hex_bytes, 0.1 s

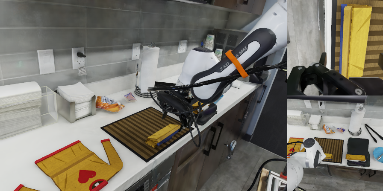R 168 443 714, -13 98 12, -73 -18 66, 88. Camera 538, 4 41 91, 99 -11 0

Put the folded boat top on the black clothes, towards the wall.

7FF7FC7FF8057F77FB002
